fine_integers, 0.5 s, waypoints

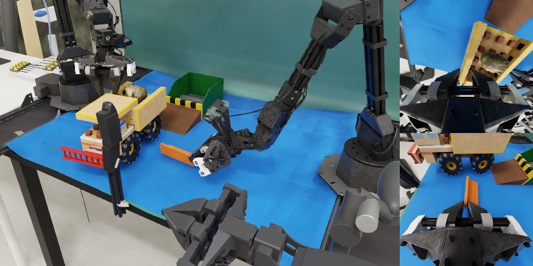R -138 -73 38, 2 87 -49, 100 1 5, 8. L -143 192 156, -8 -4 -100, 40 -92 0, 27. Camera -777 -448 546, 75 42 -51, 49 -87 0
-13802,-7281,3767,-15582,-16158,-9635,761,-14342,19165,15593,30532,6310,-1380,2718

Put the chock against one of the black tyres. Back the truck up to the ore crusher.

-13796,-7272,3776,-15577,-16174,-9625,0,-14280,19133,15150,31192,2108,-1897,2623
